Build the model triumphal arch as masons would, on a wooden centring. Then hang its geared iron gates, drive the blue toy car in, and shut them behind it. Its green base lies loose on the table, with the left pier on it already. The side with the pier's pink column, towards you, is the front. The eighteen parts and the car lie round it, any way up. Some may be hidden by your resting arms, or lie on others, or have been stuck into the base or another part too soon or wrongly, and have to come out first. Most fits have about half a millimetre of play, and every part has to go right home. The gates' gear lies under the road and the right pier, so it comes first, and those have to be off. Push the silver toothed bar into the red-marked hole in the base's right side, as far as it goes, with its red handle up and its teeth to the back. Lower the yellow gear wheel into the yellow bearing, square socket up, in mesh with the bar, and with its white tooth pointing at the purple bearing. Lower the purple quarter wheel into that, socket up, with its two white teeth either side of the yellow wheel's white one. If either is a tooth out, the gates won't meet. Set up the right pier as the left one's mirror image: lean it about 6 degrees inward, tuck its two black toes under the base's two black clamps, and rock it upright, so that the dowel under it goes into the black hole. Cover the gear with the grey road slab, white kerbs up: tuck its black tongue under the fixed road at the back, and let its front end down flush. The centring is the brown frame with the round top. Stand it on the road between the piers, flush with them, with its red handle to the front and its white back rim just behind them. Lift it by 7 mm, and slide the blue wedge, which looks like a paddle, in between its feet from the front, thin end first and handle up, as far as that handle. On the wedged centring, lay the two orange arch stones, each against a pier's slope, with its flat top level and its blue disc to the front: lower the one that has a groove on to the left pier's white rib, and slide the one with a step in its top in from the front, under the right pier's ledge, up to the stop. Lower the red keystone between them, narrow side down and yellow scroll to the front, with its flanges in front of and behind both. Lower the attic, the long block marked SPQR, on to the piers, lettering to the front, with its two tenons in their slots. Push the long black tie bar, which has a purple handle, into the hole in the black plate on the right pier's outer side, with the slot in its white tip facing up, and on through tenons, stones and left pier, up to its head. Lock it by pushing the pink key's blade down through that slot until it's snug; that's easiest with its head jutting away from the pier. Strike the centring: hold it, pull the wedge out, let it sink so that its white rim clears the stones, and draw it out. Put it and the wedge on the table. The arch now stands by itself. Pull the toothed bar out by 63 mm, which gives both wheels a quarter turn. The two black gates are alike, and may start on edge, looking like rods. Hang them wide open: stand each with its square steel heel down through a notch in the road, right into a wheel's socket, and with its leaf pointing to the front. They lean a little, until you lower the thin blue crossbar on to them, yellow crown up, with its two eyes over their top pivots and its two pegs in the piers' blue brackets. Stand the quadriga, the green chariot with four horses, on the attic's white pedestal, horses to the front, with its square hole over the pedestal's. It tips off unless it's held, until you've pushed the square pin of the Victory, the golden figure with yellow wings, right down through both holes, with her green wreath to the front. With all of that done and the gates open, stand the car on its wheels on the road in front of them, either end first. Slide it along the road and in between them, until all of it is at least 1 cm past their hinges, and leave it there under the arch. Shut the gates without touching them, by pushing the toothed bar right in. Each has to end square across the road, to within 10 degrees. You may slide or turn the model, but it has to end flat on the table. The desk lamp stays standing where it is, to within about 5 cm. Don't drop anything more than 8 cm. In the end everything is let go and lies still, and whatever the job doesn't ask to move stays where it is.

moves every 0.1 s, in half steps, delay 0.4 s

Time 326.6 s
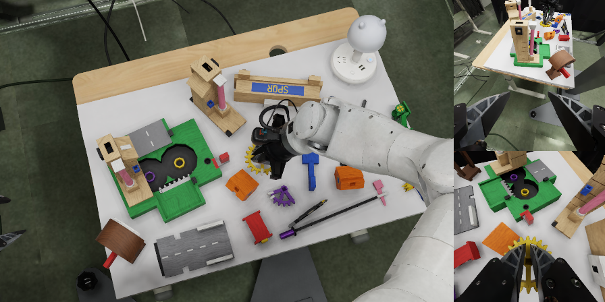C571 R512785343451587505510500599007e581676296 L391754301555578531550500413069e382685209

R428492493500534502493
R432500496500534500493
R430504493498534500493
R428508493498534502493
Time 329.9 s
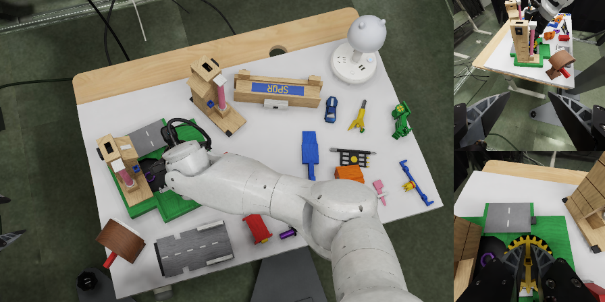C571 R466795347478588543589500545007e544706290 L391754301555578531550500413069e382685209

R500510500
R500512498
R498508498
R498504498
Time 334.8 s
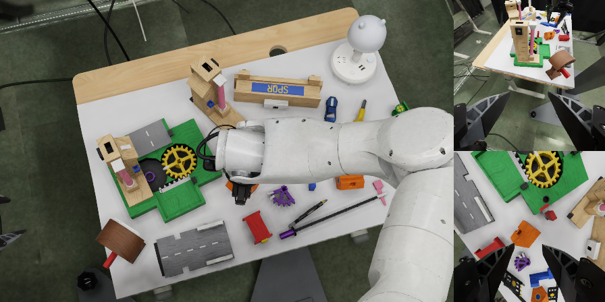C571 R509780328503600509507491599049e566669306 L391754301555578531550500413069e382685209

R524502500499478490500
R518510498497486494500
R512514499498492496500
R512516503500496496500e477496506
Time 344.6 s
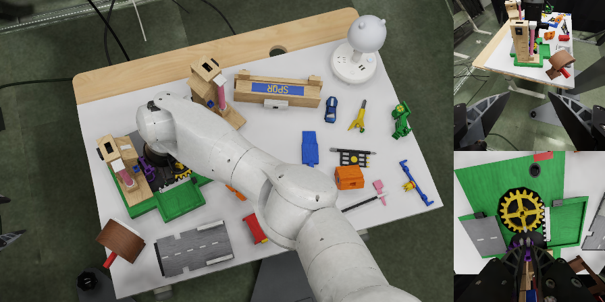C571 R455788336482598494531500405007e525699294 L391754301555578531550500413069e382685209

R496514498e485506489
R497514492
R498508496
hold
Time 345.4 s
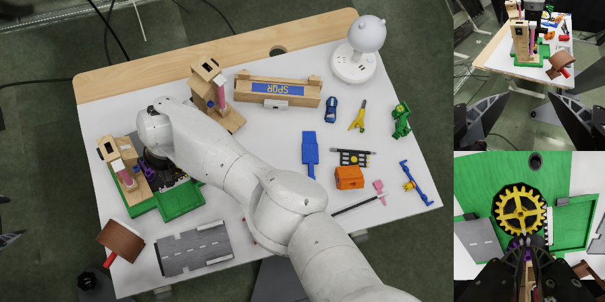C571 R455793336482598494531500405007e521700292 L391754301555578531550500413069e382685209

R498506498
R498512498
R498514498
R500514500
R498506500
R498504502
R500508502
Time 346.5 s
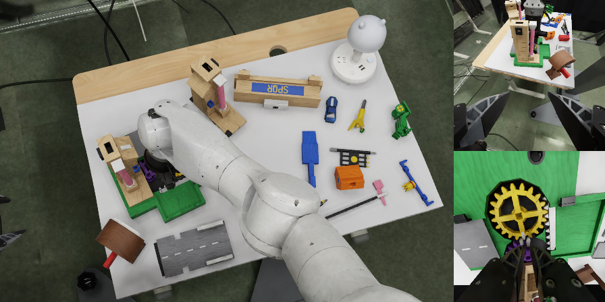C571 R455796336481598494531500405007e518699291 L391754301555578531550500413069e382685209

hold
hold
R500502500502498498514
R500502500502498498508
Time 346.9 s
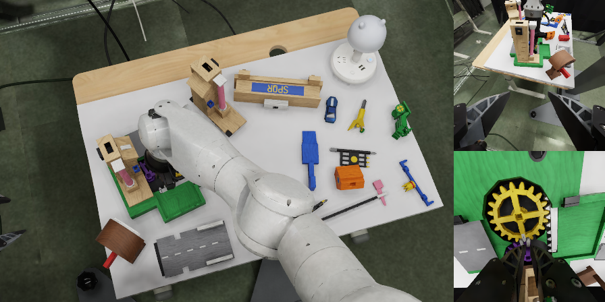C571 R455798336481598494531500405007e516699290 L391754301555578531550500413069e382685209

R500502500500498500505
hold
hold
R500496502
hold
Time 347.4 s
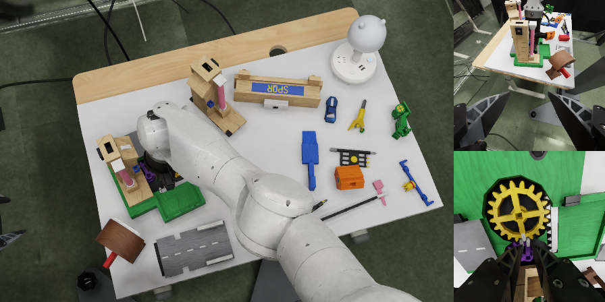C571 R454798336482598494532500405016e516699290 L391754301555578531550500413069e382685209

hold
R504502500
hold
hold
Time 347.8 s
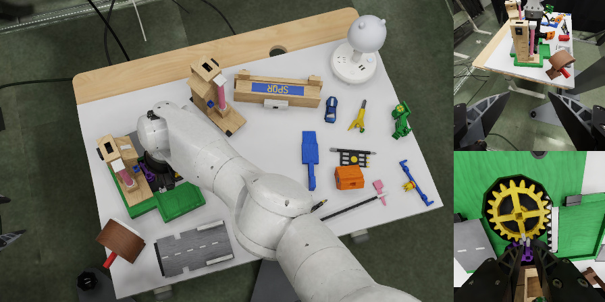C571 R454798336481598494532501405015e515698290 L391754301555578531550500413069e382685209

hold
hold
hold
hold
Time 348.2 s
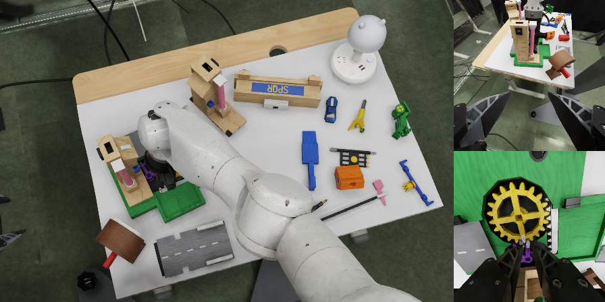C571 R455798336482598494532500405015e516699290 L391754301555578531550500413069e382685209

R504484500
R506468501
R519452510504498498500
R531442515508494497500
R534460521518484496507
R538486526525478492507
R536498522527476491510
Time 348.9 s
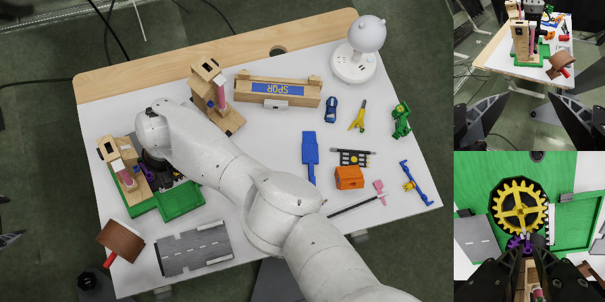C571 R454793336481598494532500405015e520700291 L391754301555578531550500413069e382685209

R532496523527474492507
R532496521527474492509
R534498523527474492506e543510494
R532498521527474492509e543510494
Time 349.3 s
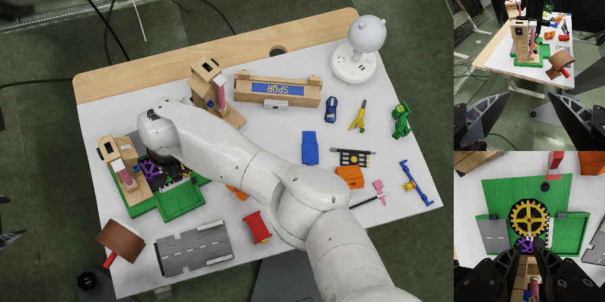C571 R460785340486599507546513412024e533701294 L391754301555578531550500413069e382685209

R533500517525476494506
R533498517527474492509
R534496521527476492507
R532496521527474492509
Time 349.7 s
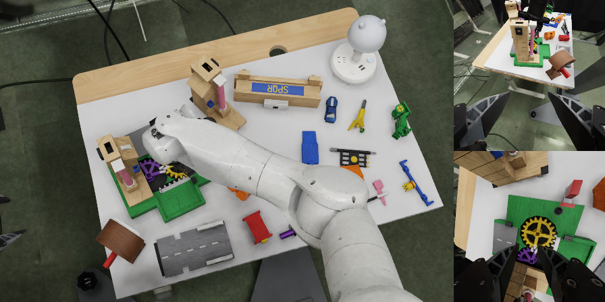C571 R464784344487597522561525425034e539701294 L391754301555578531550500413069e382685209

R534496521527474492506
R534496521525476492509
R532496521525476492507
R532496521527474492509
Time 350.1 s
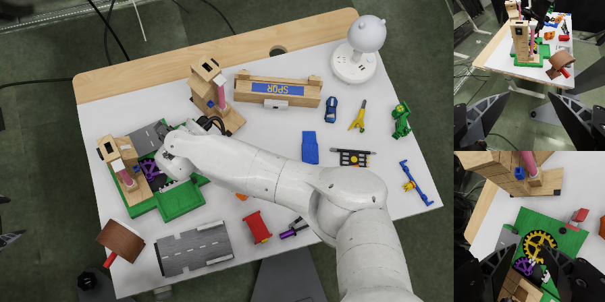C571 R470783349485591540576536446046e548701294 L391754301555578531550500413069e382685209

R532494521527474492506
R534494521527476492509e541498490
R532494521527476492507e539498488
R533500515525476492507
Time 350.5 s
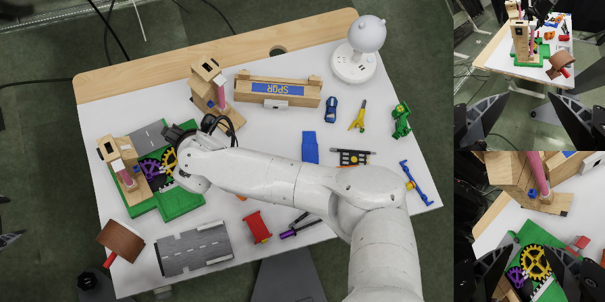C571 R474782352482584551585540466056e555700294 L391754301555578531550500413069e382685209

R533500515525474492500
R532496519525474492500
R534496521527476492500
R532494521527476492500
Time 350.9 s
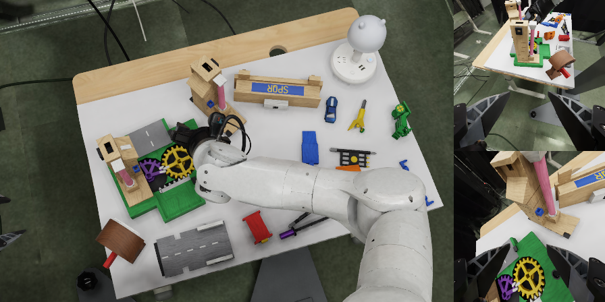C571 R479780357474572564592540493067e563698293 L391754301555578531550500413069e382685209

R534496519527476491500
R534494523527476491500
R534496523525476492500
R534494523527476492500
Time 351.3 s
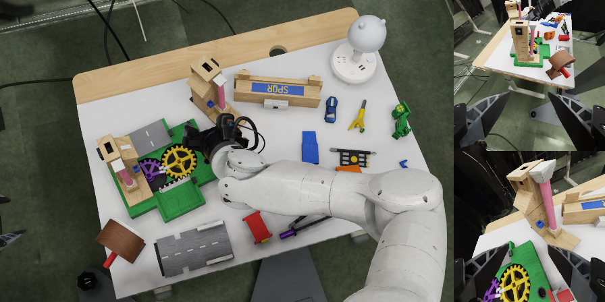C571 R484778360463560571592534518069e569696292 L391754301555578531550500413069e382685209

R536494522527476492500e521498488
R534496521527476492500e517500488
R536500520525476492500
R533502517525476490500
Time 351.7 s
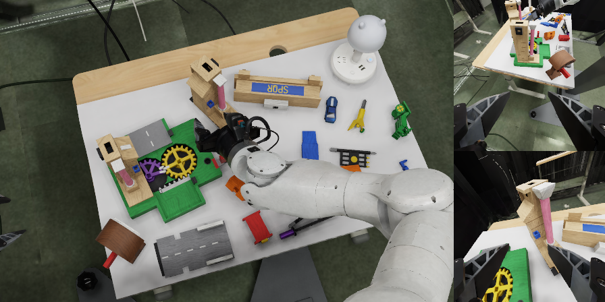C571 R488777364454550574589525538069e573695291 L391754301555578531550500413069e382685209

R530498519525478492500
R519500514515486495500
R507504513508492497500
R493502511506494499500
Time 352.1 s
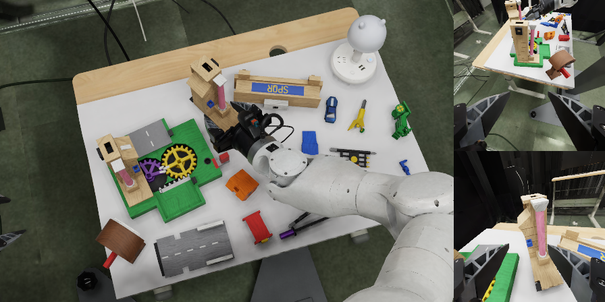C571 R493775368442538572581512558069e575694290 L391754301555578531550500413069e382685209

R491504511504496498500
R489502509504494498500
R491502509504494498500
R493502509
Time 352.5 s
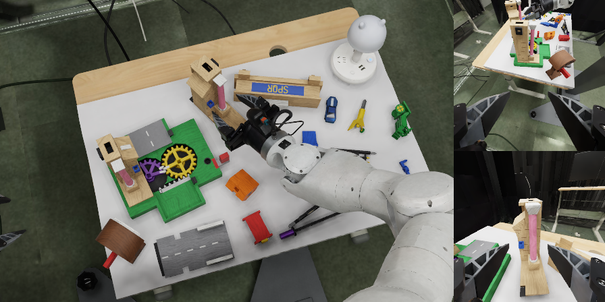C571 R496775371437532571575503566069e574694290 L391754301555578531550500413069e382685209

R493504507504496500500
R493502505
R496502502
R496502498
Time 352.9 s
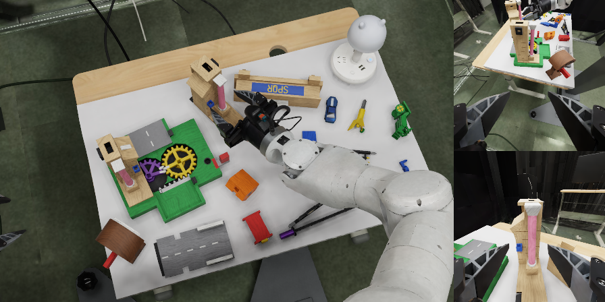C571 R495776374435531570573500568069e571696291 L391754301555578531550500413069e382685209

hold
hold
R487506509
R478512518
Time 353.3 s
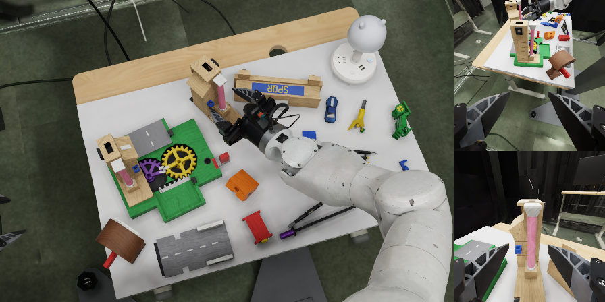C571 R494776375434530569573500569069e570696291 L391754301555578531550500413069e382685209

R479508514
R481506510
R483506512
R483506512
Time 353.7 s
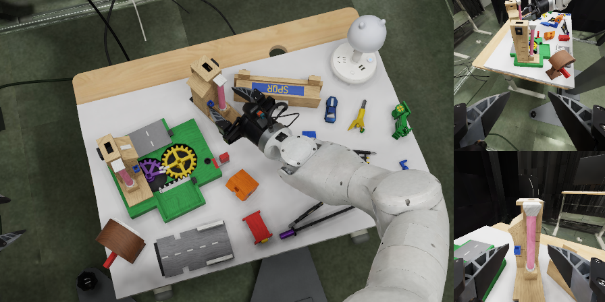C571 R493777377434530569572499569069e568697291 L391754301555578531550500413069e382685209

R485504511
R487504509
R489504509
R489502507
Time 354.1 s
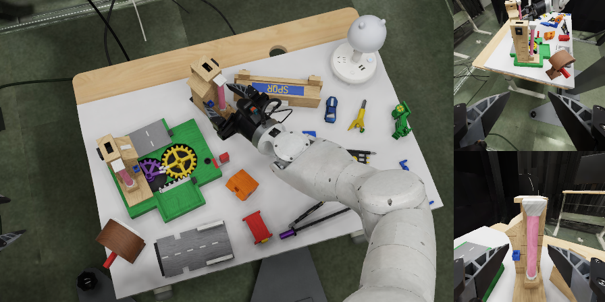C571 R490779379434530569572500569069e563699292 L391754301555578531550500413069e382685209

R489502507
R489502507
R491502505
R496500502500498500460
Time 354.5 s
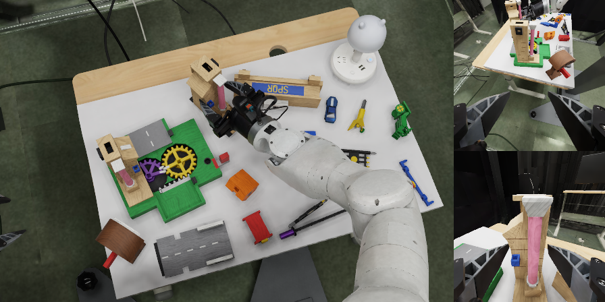C571 R488779381434530569572500569069e559700292 L391754301555578531550500413069e382685209

R498500500500498500460
R500500502500500500460
R500500502500500500460
R500500500500500500460
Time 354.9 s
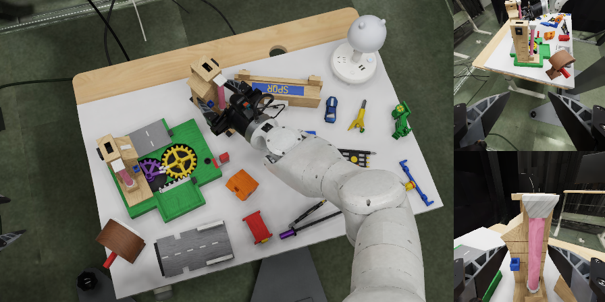C571 R486780382434530569572500569056e556701293 L391754301555578531550500413069e382685209

hold
hold
hold
hold
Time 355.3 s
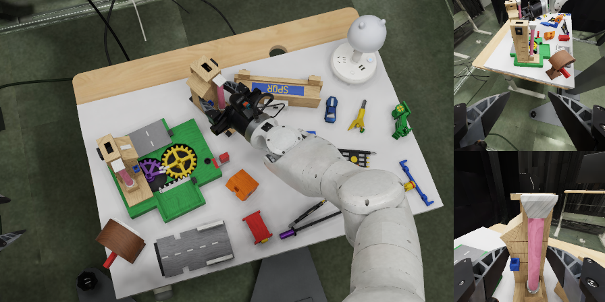C571 R486780382434530569572500570056e557701293 L391754301555578531550500413069e382685209

R500478500
R500456500
R500436500502502500490
R502430500504504500490
R487424467506510499490
R477422442508518497490
R467440427508516499490e536496483
